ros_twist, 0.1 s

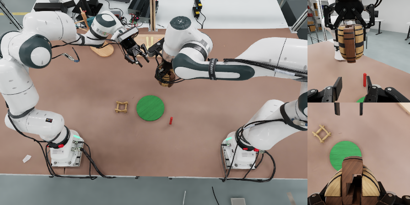R 258 -72 353, 8 10 -99, 70 -71 -1, 83. L 360 43 324, -70 -64 -32, -68 73 1, 48. Camera -281 -27 1123, 44 2 -90, 2 -100 -1

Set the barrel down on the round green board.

right_twist: {linear: {x: -0.016, y: 0.044, z: -0.122}, angular: {x: 0.01, y: 0.00, z: -0.21}}
right_gripper: {position: 0.044}
left_twist: {linear: {x: -0.007, y: 0.006, z: -0.143}, angular: {x: 0.03, y: 0.00, z: -0.23}}
left_gripper: {position: 0.008}
